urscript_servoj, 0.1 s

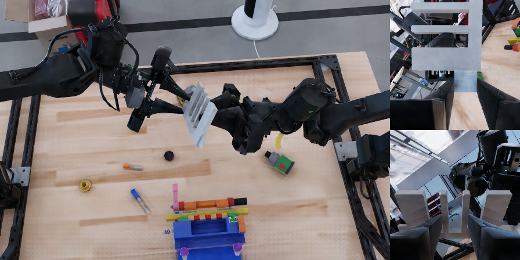R joints -9 78 36 57 -9 -143, 38 -44 336, -1 97 25, 83 14 -54, 31. L joints 26 94 71 -2 45 65, 91 -8 284, -35 -89 -29, -55 45 -71, 26. Camera -271 -10 904, 44 -3 -90, -8 -100 -1
servoj([-0.1557, 1.3600, 0.6206, 0.9932, -0.1541, -2.5031]) # right
rq_move(155) # right
servoj([0.4463, 1.6419, 1.2449, -0.0320, 0.7832, 1.1391]) # left
rq_move(172) # left

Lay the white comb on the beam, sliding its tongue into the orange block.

rq_move(255) # right
servoj([0.4462, 1.6416, 1.2435, -0.0301, 0.7829, 1.1387]) # left
rq_move(255) # left
